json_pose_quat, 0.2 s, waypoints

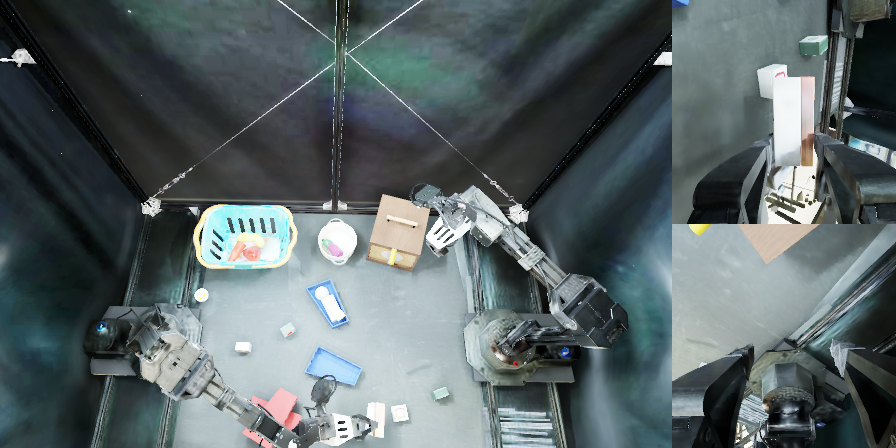R 209 -282 251, -3 -2 -100, 67 -74 0, 61. L -206 -95 92, 21 -84 -51, 7 -50 86, 32. Camera -222 7 1252, 43 -1 -90, 1 -100 2
{"right": {"position": [0.209, -0.282, 0.251], "rotation": [0.005, 0.934, 0.357, -0.018], "gripper": 0.061}, "left": {"position": [-0.206, -0.095, 0.092], "rotation": [0.491, 0.864, 0.081, 0.074], "gripper": 0.032}}

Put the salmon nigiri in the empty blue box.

{"right": {"gripper": 0.062}, "left": {"position": [-0.200, -0.079, 0.083], "rotation": [0.468, 0.869, 0.092, 0.129], "gripper": 0.025}}
